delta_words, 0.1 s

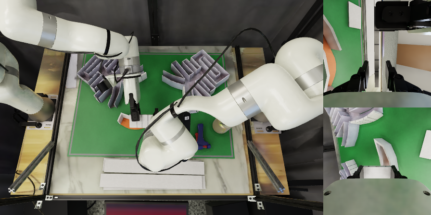R -23 798 227, 1 82 57, -1 57 -82, 54. L -107 793 248, 8 57 -82, -1 -82 -57, 31. Camera 970, -1 94 34, 100 1 0

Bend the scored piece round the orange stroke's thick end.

R right 0 tipaway 0 close 12 L right 0 tipaway 0 close 31
